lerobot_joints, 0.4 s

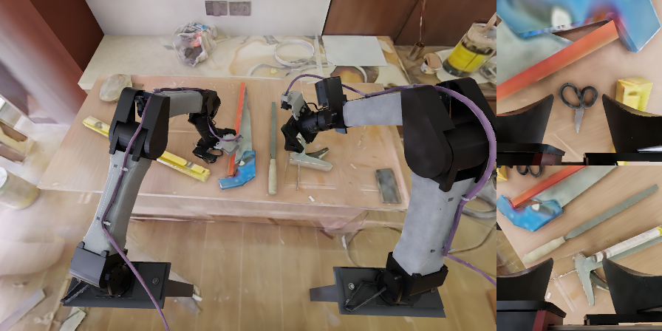R joints 15 122 73 -7 -29 -35, 437 -127 131, 34 59 -73, 86 -51 -1, 86. L joints -17 155 116 -57 21 105, 440 145 25, -20 -32 -93, -86 51 2, 87. Camera -29 2 759, 49 2 -87, 2 -100 -1
{"right_j1.pos": 15.3, "right_j2.pos": 122.3, "right_j3.pos": 72.7, "right_j4.pos": -6.9, "right_j5.pos": -28.6, "right_j6.pos": -34.8, "right_grip.pos": 99, "left_j1.pos": -16.9, "left_j2.pos": 155.5, "left_j3.pos": 116.1, "left_j4.pos": -57.1, "left_j5.pos": 21.3, "left_j6.pos": 104.7, "left_grip.pos": 100}

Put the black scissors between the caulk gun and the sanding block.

{"right_j1.pos": 16.2, "right_j2.pos": 122.8, "right_j3.pos": 73.3, "right_j4.pos": -6.7, "right_j5.pos": -28.1, "right_j6.pos": -33.9, "right_grip.pos": 100, "left_j1.pos": -10.6, "left_j2.pos": 139.7, "left_j3.pos": 101.8, "left_j4.pos": -47.2, "left_j5.pos": 24.2, "left_j6.pos": 81.3, "left_grip.pos": 100}
